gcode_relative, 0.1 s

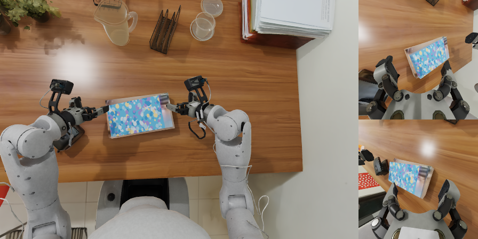R 445 -97 170, 40 62 -68, 42 -78 -47, 111. L 411 207 174, 52 -49 -70, -15 -86 49, 110. Camera 303 16 921, 9 -16 -98, 3 -99 16

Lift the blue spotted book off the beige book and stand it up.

T1 G91 G1 X-1.7 Y5.7 Z-2.4 A0.5 B2.1 C1.3 S110.2
T2 G91 G1 X-1.0 Y-7.0 Z-0.2 A-1.5 B1.0 C0.1 S109.8
